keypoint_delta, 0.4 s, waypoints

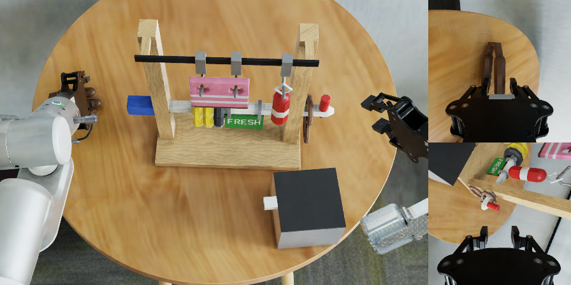R 192 686 378, -46 57 68, -46 -81 37, 32. L -225 834 508, 3 71 70, -9 -70 71, 32. Camera 877, -2 89 45, 100 2 0

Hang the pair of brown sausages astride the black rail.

R500500500 L501500500502503497501497504
